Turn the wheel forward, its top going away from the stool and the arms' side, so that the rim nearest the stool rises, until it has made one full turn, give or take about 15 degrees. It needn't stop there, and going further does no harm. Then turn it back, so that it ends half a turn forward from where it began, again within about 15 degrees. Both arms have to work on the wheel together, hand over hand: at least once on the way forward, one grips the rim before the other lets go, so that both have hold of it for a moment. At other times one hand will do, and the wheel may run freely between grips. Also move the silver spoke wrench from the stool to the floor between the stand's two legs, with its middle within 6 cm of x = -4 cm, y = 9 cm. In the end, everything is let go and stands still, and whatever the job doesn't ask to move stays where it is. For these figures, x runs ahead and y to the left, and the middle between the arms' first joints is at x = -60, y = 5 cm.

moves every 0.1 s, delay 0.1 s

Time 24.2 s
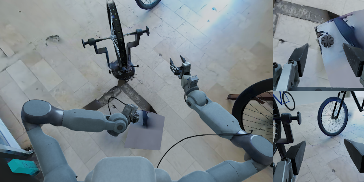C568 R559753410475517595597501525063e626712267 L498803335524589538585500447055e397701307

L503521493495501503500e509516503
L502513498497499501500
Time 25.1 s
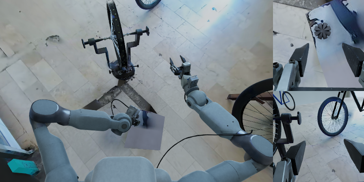C568 R559753410475517595597501525063e626712267 L500812332521593531584499446054e401707308

L506517515
L504518513
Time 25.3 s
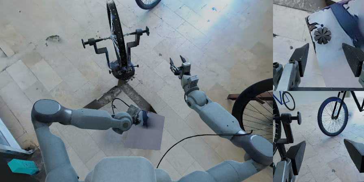C568 R559753410475517595597501525063e626712267 L501814335521592532584499446054e403708309

L502516511
L502511506
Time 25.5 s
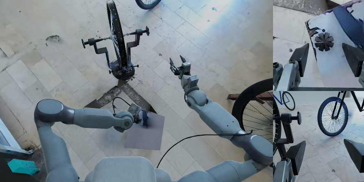C568 R559753410475517595597501525063e626712267 L502818337521592532584499446054e404710310

L501507503
L500504501500500500468
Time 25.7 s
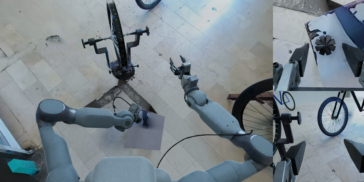C568 R559753410475517595597501525063e626712267 L503820338521593532584499446054e406711310

L500503500500500500468
L500501500500500500477
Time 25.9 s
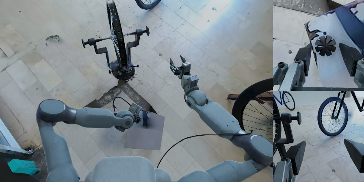C568 R559753410475517595597501525063e626712267 L503820338521593532584499446039e406711310

L500500500500500500489
L500500500500500500489
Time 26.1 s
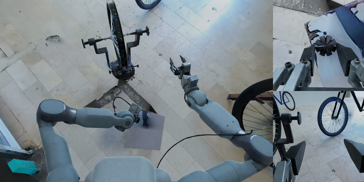C568 R559753410475517595597501525063e626712267 L503820338521593532584499446034e406711310

L500500500500500500489
L500496500
L499492501
L494482505
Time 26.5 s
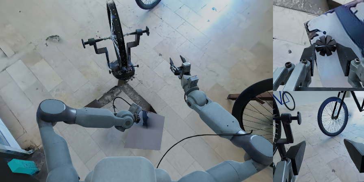C568 R559753410475517595597501525063e626712267 L503820338521593531584499446034e405711310

L488473509
L474476518501498500490
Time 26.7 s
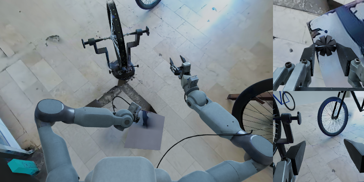C568 R559753410475517595597501525063e626712267 L501817339521593531584499446034e403708309

L463484523501497500490
L453502530501496500490
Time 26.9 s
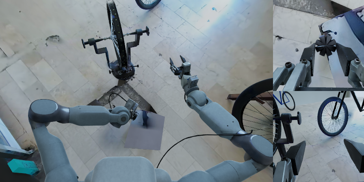C568 R559753410475517595597501525063e626712267 L495812342520593531585499447034e399705307

L450515533500497500490
L454534533500497501490
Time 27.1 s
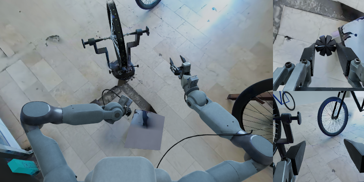C568 R559753410475517595597501525063e626712267 L486813349521593532586499449034e393704304

L463546532
L480558526
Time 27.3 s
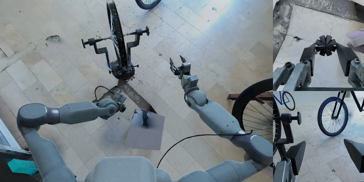C568 R559753410475517595597501525063e626712267 L478821356520592533586499450034e391706302

L491563526
L503564523
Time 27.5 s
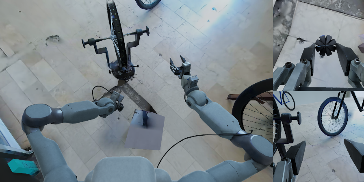C568 R559753410475517595597501525063e626712267 L475829360520592533587499450034e393709303

L506563522
L511557520
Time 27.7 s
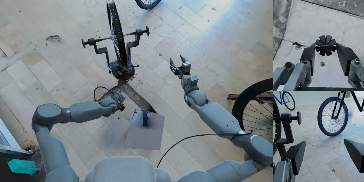C568 R559753410475517595597501525063e626712267 L477842364520593532586499450034e400717305

L511551519
L508543516
